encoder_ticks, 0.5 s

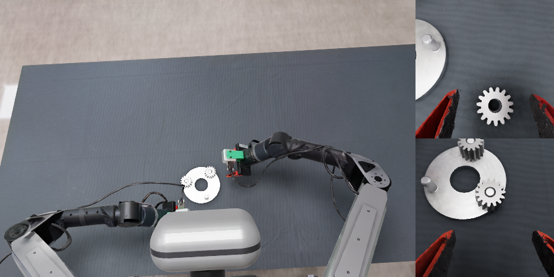R joints 20 140 -77 1 -44 -34, 432 -96 84, 2 65 -76, 100 -2 0, 62. L joints -6 132 -44 36 49 4, 257 76 63, -1 -64 -77, -100 3 -1, 62. Camera 75 -12 1193, 39 -1 -92, -7 -100 -2
2278,3636,1177,2064,1543,1659,62,1982,3550,1546,2453,2604,2090,62

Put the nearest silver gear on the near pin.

2279,3636,1177,2064,1543,1659,62,2014,3561,1492,2422,2581,2181,62
